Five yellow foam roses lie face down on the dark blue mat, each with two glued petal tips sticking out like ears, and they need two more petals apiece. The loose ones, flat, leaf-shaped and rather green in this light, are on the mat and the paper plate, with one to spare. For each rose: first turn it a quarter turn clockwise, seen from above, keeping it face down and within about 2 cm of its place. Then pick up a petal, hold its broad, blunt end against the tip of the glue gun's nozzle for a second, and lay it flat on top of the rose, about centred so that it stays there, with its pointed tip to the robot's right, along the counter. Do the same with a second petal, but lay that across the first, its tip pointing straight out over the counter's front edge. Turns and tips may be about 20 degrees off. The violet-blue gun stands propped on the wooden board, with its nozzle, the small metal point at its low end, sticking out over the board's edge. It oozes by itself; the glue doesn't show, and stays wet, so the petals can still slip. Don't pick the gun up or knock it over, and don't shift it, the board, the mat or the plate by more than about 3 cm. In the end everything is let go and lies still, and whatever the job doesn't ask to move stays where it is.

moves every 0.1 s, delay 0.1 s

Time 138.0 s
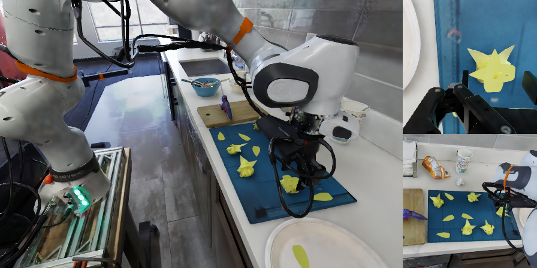C533 R555605343500600500481500598069e449486359

hold
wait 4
R500493500500498500500
R500486500500496500500
R492480505500490500500
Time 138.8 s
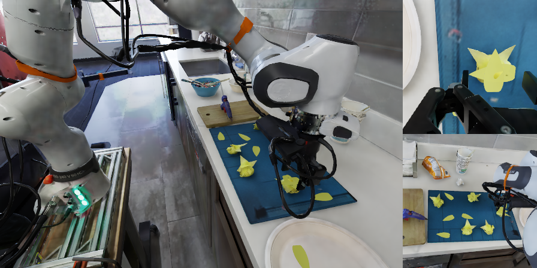C533 R555605343500600500479500598069e448485359

R484477509500484501500
R474482515499479501500
R467488517499477501500
R462494518498476500500
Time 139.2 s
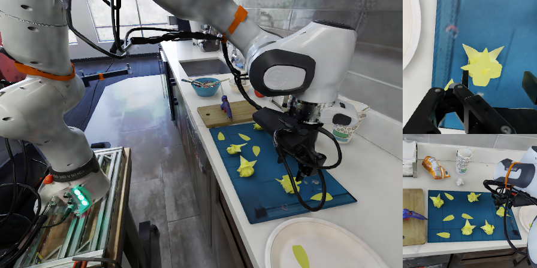C533 R552599346500600502464499593069e444482359

R461498518498476500500
R462500518498476499500
R464500517498477498500
R475500511498483498500
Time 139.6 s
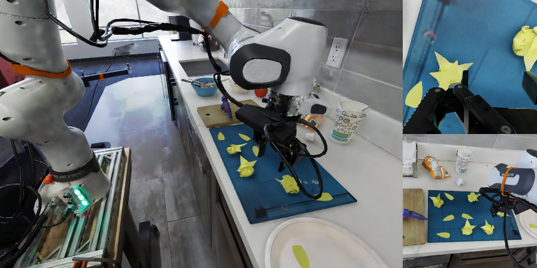C533 R541598353498600502443498582069e437477360

R478500509498484497500
R482500507499485497500
R483501507499485497500
R489500504499489498500
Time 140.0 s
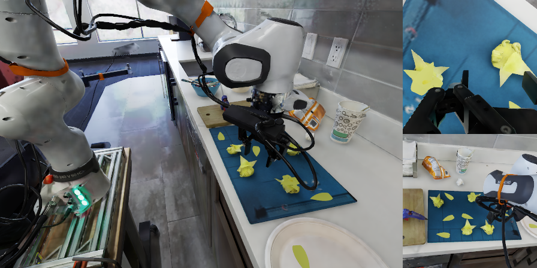C533 R533599357498600502430498571069e431474361

R492500503499490498500
R494500502499490497500
R495500503498489497500
R495500503498490497500
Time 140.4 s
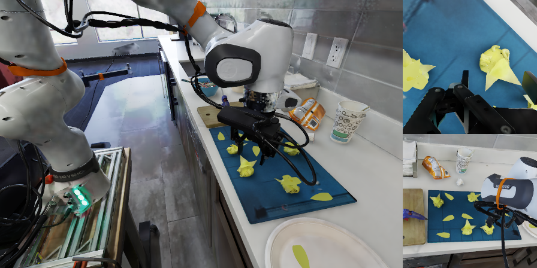C533 R529599359498600502422497563069e428473361

R497500502498492498500
R499502501499489498500
R500504500499485497500
R502505499499486497500
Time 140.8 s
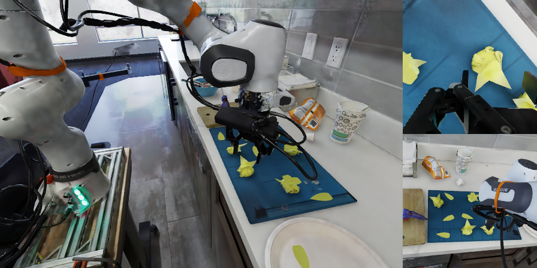C533 R527600361498600501416497554069e426472362

R503504499499490497500
R504501498499495498500
R505500498499498498500
R506499498
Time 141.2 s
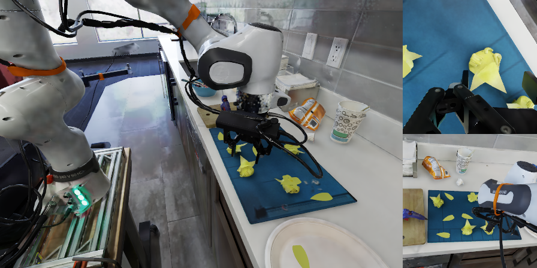C533 R526601361498600501411498546069e426472362

R506499498
R505499498
R504500498
R502500498
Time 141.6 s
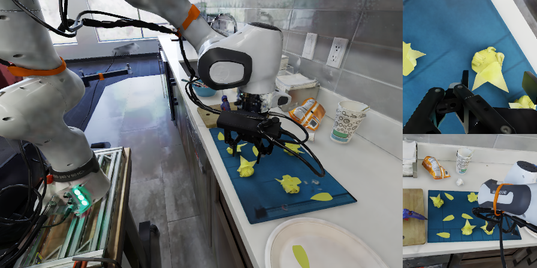C533 R527601361499600501411499545069e426472362

hold
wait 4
R500507500
R500513500
R500520500
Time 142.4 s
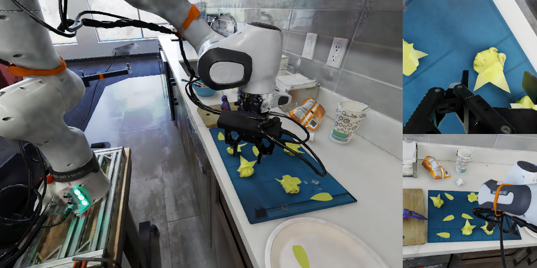C533 R527601360500600500411500545069e426472362

R501523500
R501523500
R502521500
R502517500
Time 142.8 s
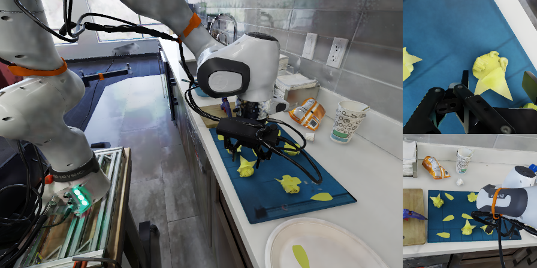C533 R527606360500600500411500545069e429473362

R502515500
R502513500
R502513499
R502513499
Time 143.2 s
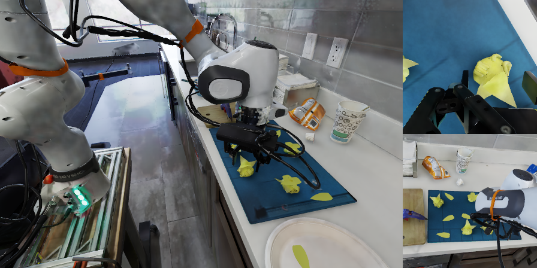C533 R527609361500600501411500545069e431474361

R501511499
R501509499
R501506499
R501505499
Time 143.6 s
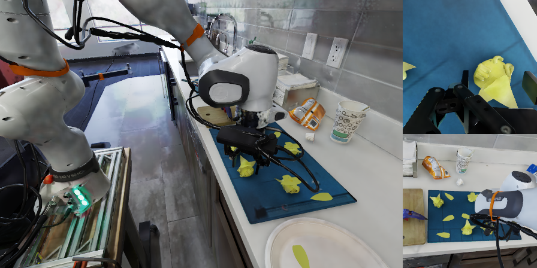C533 R527611360500600501411500545069e432475361

R501504500
R501504499
R501504499
R501503500
R501502500
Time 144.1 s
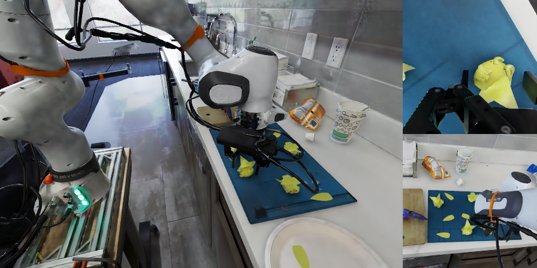C533 R527612360500600501411500545069e433475361

hold
hold
R502499500
R502499500
R502499500
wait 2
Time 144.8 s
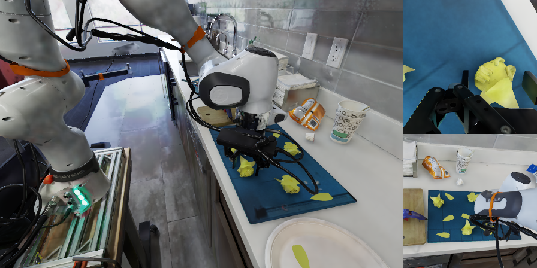C533 R527612360500600500411500546069e433475361

hold
hold
hold
R499500500500499500460
R499500500500499500460
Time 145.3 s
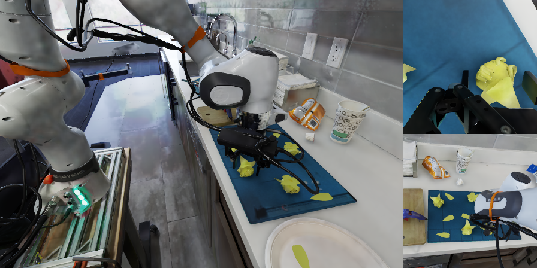C533 R527612360500600500411500546067e433476361

R499500500500499500460
R499500500500500500460
R499500500500500500460
R499500501500500500461
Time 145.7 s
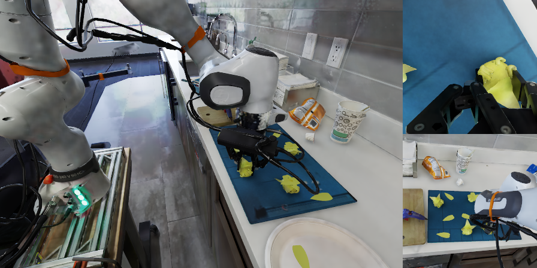C533 R527612360500600500411500545039e433476361

R499500501500500500461
R499500500500500500461
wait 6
R499498500
R499496500
R499496500500512500490
R499496500500525500490
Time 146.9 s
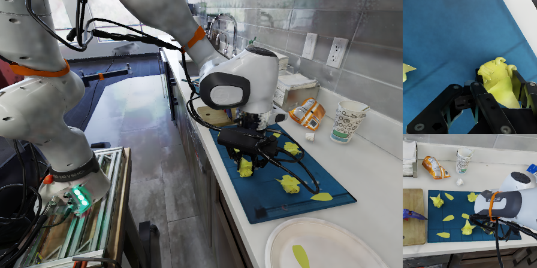C533 R527612360500600500411500546039e433476361

R499496501500545500490
R499496501500560500490
R499496502501570500490
R500496503501575499490
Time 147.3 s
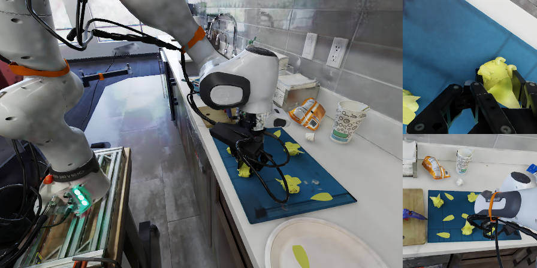C533 R527612359500600499440501580039e433476362

R500496504501575499490
R500496504502574499490
R500496505502563499490
R500497505502552499490
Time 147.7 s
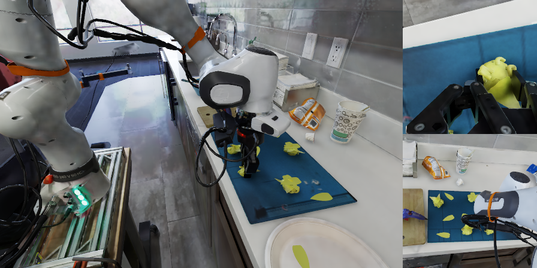C533 R527612359500600498510502600039e433476363

R498498506502533499490
R497500508503519499490
R497500507503510499490
R497500506503506499490
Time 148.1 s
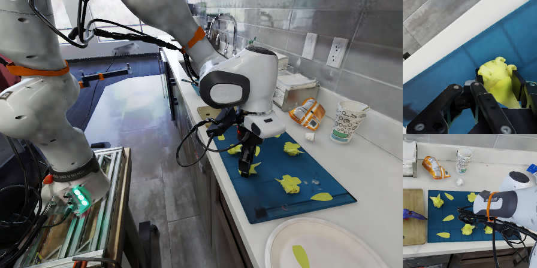C533 R527612360500600498541502591039e433476364

R497500505502504499490
R497499505502503499490
R497499505502502500490
R497499505
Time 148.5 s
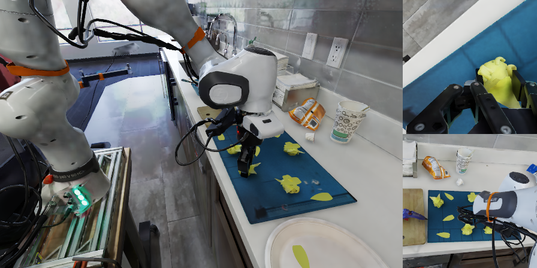C533 R527612360500600498544502590039e433475364

R497499504
R497498503
R498499502
hold
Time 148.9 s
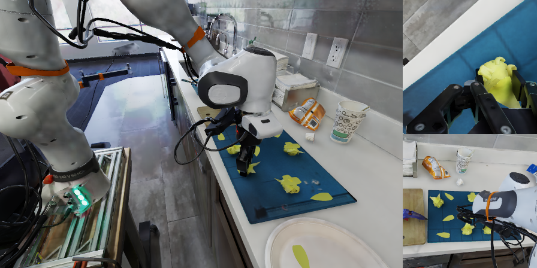C533 R526612361500600499545500589039e433475364

hold
hold
hold
R500499499500500500522
R500499499500500500522
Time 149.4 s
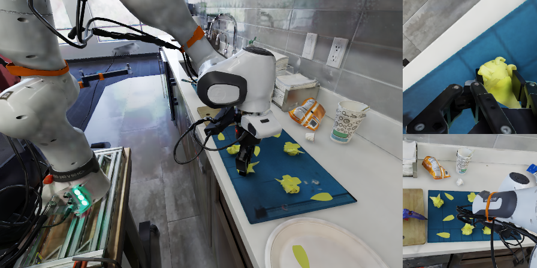C533 R526612361500600500545500589039e433475364

R500499499500500500522
R500499499500500500515
R500500499500500500505
hold
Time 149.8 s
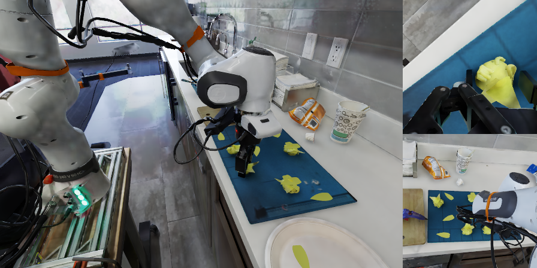C533 R526612361500600500545500589061e432475364

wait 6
R500492499
R500484500
R501473499
R501463499500498500500
R510463493500495501500
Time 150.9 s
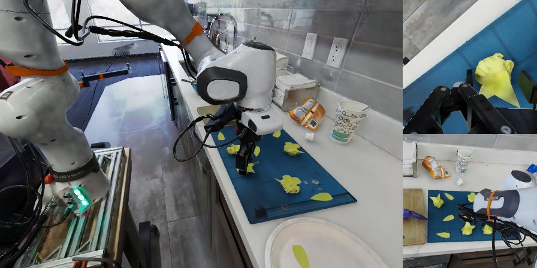C533 R526608361501600500546499589060e430474364

R520466488499491501500
R529476482499488501500
R535487479499487502500
R539496479499487502500
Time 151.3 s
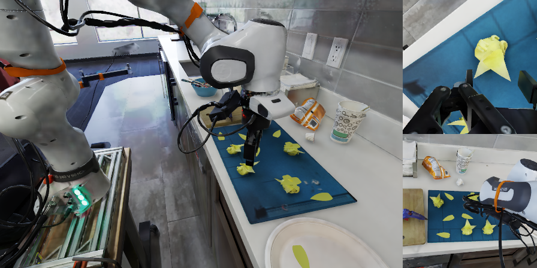C533 R531598358502600501538498592060e427473363

R542504479499487502500
R545508481499487503500
R546510481499487503500
R547510482499487503500
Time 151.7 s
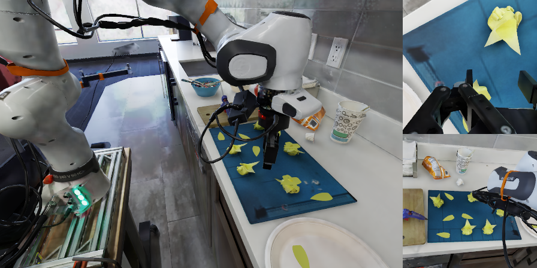C533 R540596352502600500526499597060e433475362

R547509482500486502500
R547509482500486502500
R546509483500486502500
R546509484500487502500
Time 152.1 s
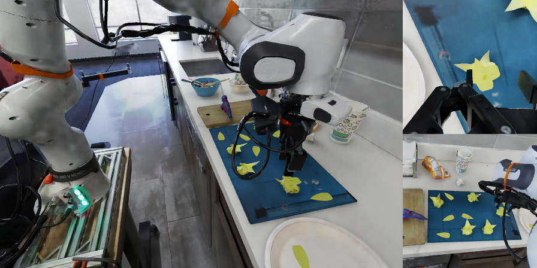C533 R551596345502600500512500599060e442481361

R547509485500487502500
R547512485501487502500
R547514484501487502500
R545521485501487502500
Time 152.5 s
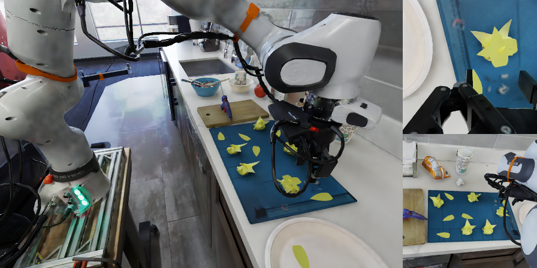C533 R561597340502600499499501600060e450487359

R541526487501488502500
R532524492501492502500
R524527497501495502500
R517527500501497502500
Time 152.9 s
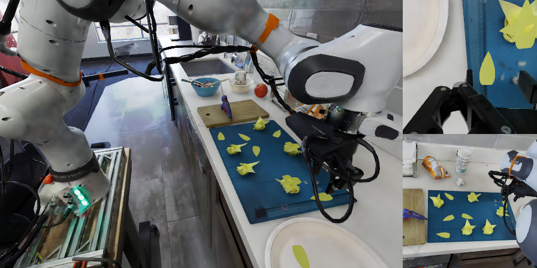C533 R570601335502600499489501599060e458495357

R513525502
R510520503
R509518503
R508516502
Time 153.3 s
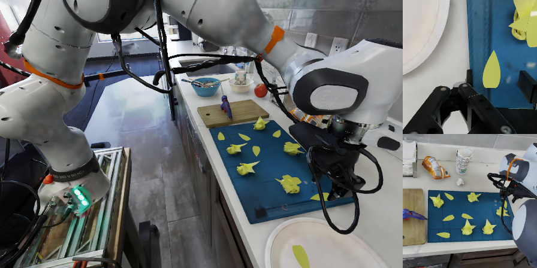C533 R572607335500600499487501599060e461499356

R508516502
R508517502
R509515502
R510515503
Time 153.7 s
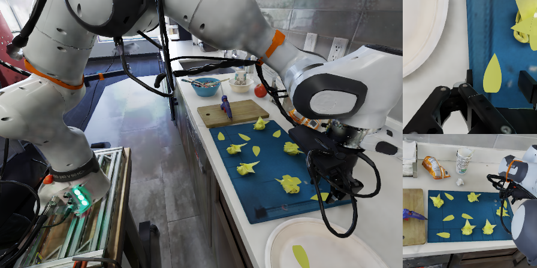C533 R571609335499600499487500599060e462500356

R510516502
R510515502
R510513502
R510511502
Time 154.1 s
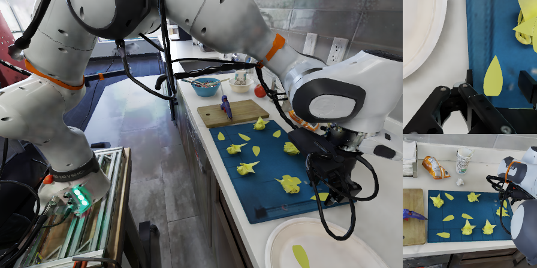C533 R571611335499600499487500599060e463501356

R510509502
R509507502
R506505501
R504503500
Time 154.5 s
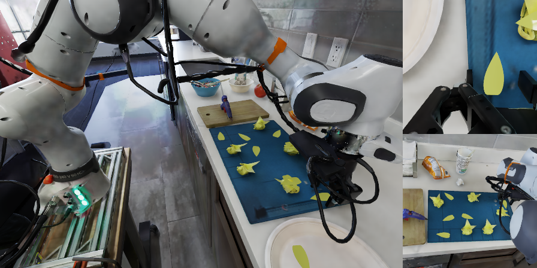C533 R573613335500600500487500599060e464503355

hold
hold
R499498501
R498499501
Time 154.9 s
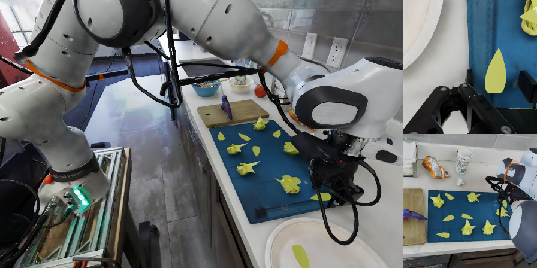C533 R574614335500600500487500599060e464504355

R498499501
R497499500
R497499500
R497499500
R497499500
R497499500
R497499500
R497499500
R497499500
R497499500
R497499500
R498499500
R498498500
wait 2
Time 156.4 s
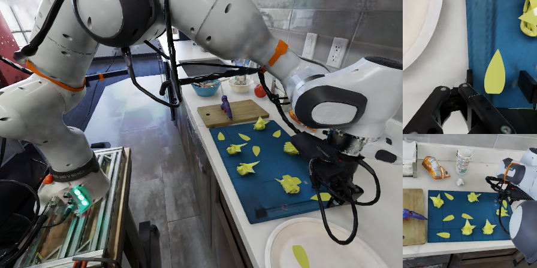C533 R574614335500600500487500599060e464504355

hold
hold
hold
hold
R501501500500500500460
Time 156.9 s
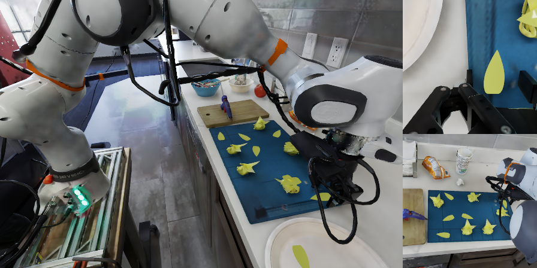C533 R574613335500600500487500599060e464503355

R501500500500500500460
R501500500500500500460
R501500500500500500460
R501500500500500500463
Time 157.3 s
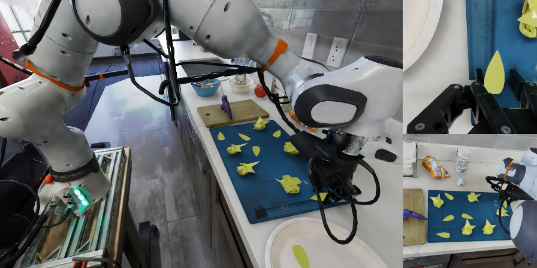C533 R574613335500600500487500599033e464503355

R500501501500500500472
R500494501500500500476
R500486501500500500476
R500474502500499500476
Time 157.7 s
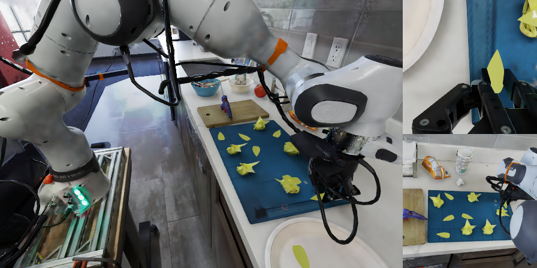C533 R574613335500600500487500599024e464503355

R498464504
R493462513500492501490
R487465523500486501490
R482476532499482501490
